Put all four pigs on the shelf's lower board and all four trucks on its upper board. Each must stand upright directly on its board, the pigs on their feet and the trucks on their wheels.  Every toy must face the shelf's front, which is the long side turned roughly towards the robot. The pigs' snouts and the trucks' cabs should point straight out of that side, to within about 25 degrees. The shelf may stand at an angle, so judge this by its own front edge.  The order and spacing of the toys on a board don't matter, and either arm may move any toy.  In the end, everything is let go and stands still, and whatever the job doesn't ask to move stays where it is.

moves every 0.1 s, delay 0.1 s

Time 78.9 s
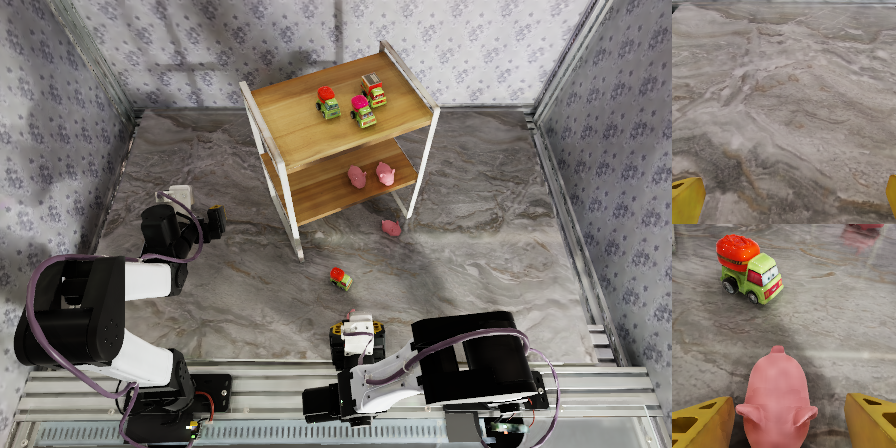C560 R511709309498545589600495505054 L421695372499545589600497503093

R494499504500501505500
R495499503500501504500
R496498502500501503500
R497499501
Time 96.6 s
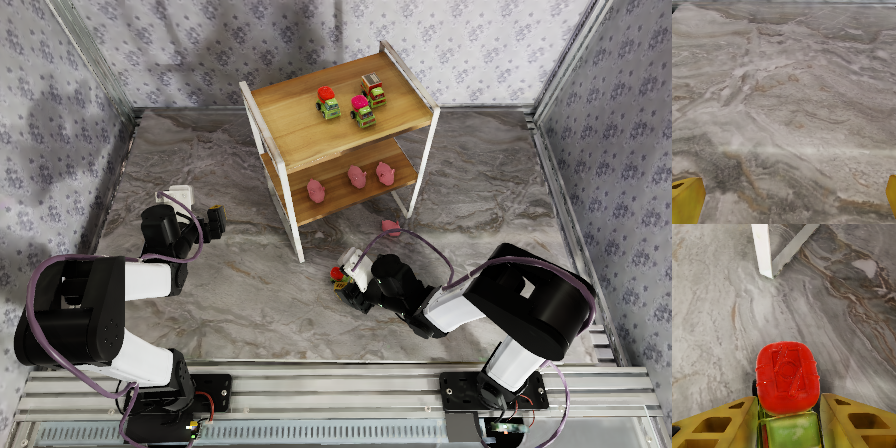C560 R503709334431555548557500582029 L421695372499545589600497503093

R500500500500500500495
R501490500500500500506
R502480499
R503460498
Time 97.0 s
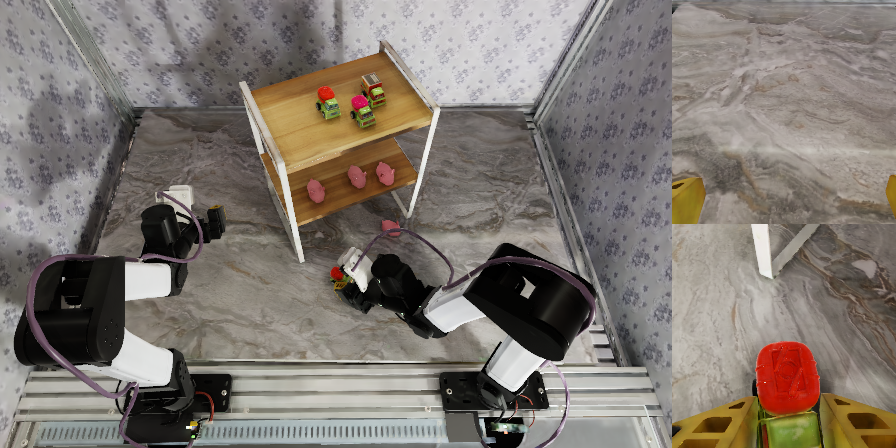C560 R503708334431555548557500582029 L421695372499545589600497503093

R504445497500501500500
R505437496499504498500
R509442494496506495500
R511450492493508492500
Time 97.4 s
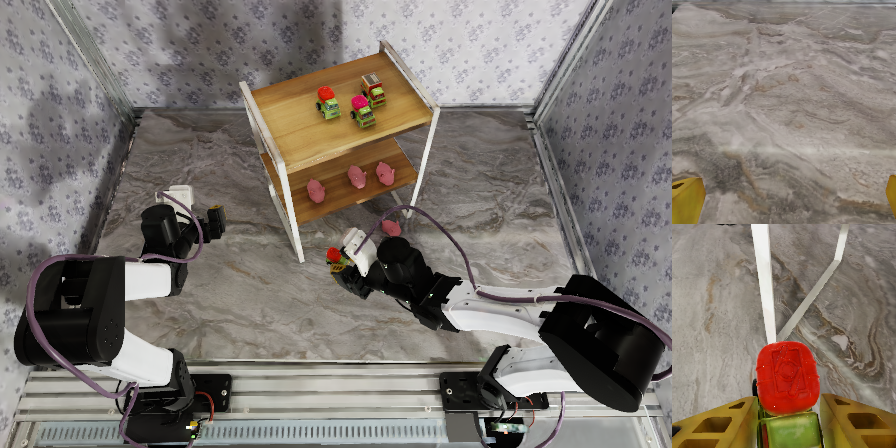C560 R500685336428546552558499582029 L421695372499545589600497503093

R514454491492509491500
R515455492492510491500
R516452494492510491500
R516449495493510492500
